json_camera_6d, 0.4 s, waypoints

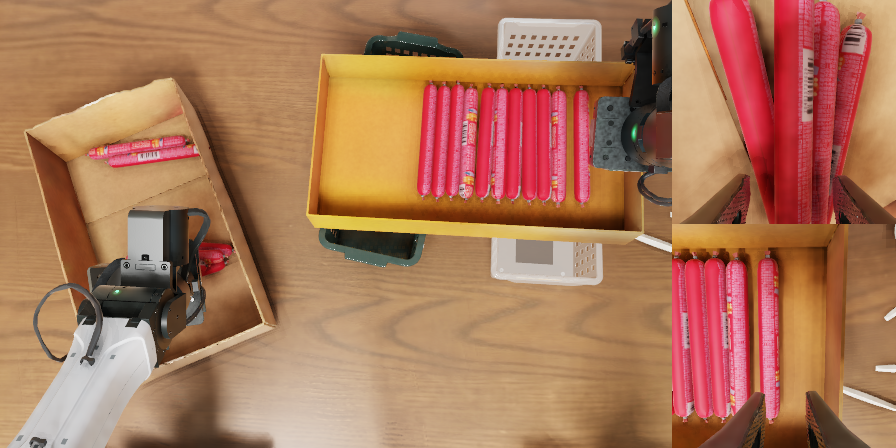R 300 -93 689, 10 -12 99, 99 5 -9, 21. L -204 62 856, -12 -11 99, -11 -99 -12, 40. Camera 875, -9 -21 -97
{"right": {"position": [0.300, -0.093, 0.689], "rotation": [0.042, -0.991, -0.128, 0.994, 0.054, -0.094], "gripper": 0.021}, "left": {"position": [-0.204, 0.062, 0.856], "rotation": [-0.987, 0.120, -0.106, -0.107, -0.987, -0.122], "gripper": 0.040}}

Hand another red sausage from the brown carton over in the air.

{"right": {"position": [0.300, -0.093, 0.689], "rotation": [0.042, -0.991, -0.128, 0.994, 0.054, -0.095], "gripper": 0.020}, "left": {"position": [-0.201, 0.061, 0.860], "rotation": [-0.988, 0.127, -0.091, -0.116, -0.986, -0.119], "gripper": 0.040}}
